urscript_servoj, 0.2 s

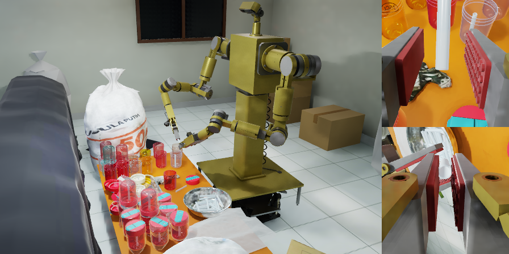R joints -73 87 -123 91 54 -75 -130, 440 -59 271, -2 77 -64, -29 -61 -74, 8. L joints -92 -91 129 -98 -37 58 46, 426 6 236, 19 -80 -57, -97 -23 0, 29. Camera 989 1675 997, -32 -88 -34, -94 34 0
servoj([-1.2764, 1.5254, -2.1460, 1.5888, 0.9367, -1.3108, -2.2706]) # right
rq_move(230) # right
servoj([-1.6045, -1.5893, 2.2430, -1.7121, -0.6455, 1.0120, 0.7948]) # left
rq_move(165) # left

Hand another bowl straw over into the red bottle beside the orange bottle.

servoj([-1.2690, 1.5101, -2.1332, 1.6037, 0.9534, -1.3288, -2.2674]) # right
rq_move(229) # right
servoj([-1.5983, -1.5705, 2.2365, -1.7532, -0.6501, 1.0347, 0.7817]) # left
rq_move(152) # left
